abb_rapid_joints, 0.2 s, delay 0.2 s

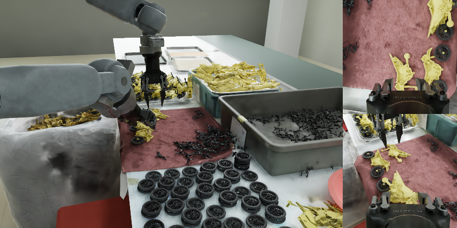R joints -21 62 -44 83 44 -32 -12, 533 77 47, 35 64 -69, 87 -49 -1, 57. L joints -12 -53 78 -56 -26 23 60, 592 258 42, 2 -12 -99, -99 -12 -1, 49. Camera 453 -701 421, 19 90 -39, 98 -20 0
T_ROB_R: MoveAbsJ [-21.4,62.2,-43.7,82.6,43.5,-32.4,-11.9], vmax, fine, tool0;
T_ROB_R: g_MoveTo 56.7;
T_ROB_L: MoveAbsJ [-11.7,-53.0,78.2,-56.3,-25.8,23.4,59.9], vmax, fine, tool0;
T_ROB_L: g_MoveTo 48.9;

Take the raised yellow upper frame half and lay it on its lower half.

T_ROB_R: MoveAbsJ [-20.4,63.0,-46.6,81.3,44.9,-30.7,-10.6], vmax, fine, tool0;
T_ROB_R: g_MoveTo 49.2;
T_ROB_L: MoveAbsJ [-11.6,-53.1,78.2,-56.2,-25.9,23.4,59.8], vmax, fine, tool0;
T_ROB_L: g_MoveTo 49.0;
